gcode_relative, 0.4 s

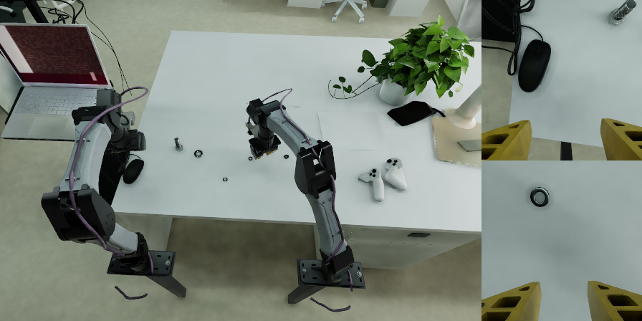R 407 -82 87, 2 0 -100, 49 -87 1, 33. L 314 363 224, 32 6 -94, 17 -99 0, 50. Camera -186 -18 935, 55 2 -83, 5 -100 1

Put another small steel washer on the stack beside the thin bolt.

T1 G91 G1 X-63.9 Y105.7 Z-28.9 A2.2 B-3.5 C14.6 S34.0
T2 G91 G1 X0.0 Y0.0 Z0.0 A0.0 B0.0 C0.0 S50.6
